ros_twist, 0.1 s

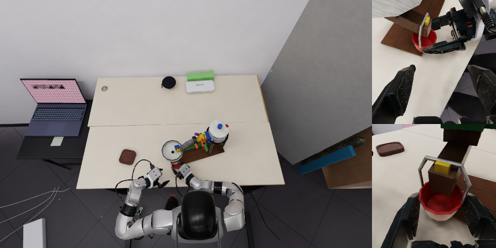R 279 104 41, 69 68 -26, 70 -72 -1, 52. L 210 164 96, 39 -68 -62, -83 -55 8, 70. Camera 20 39 1116, 44 0 -90, -2 -100 -1

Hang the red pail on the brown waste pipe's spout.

right_twist: {linear: {x: 0.003, y: -0.009, z: -0.006}, angular: {x: 0.00, y: 0.00, z: 0.00}}
right_gripper: {position: 0.040}
left_twist: {linear: {x: 0.000, y: 0.000, z: 0.000}, angular: {x: 0.00, y: 0.00, z: 0.00}}
left_gripper: {position: 0.070}
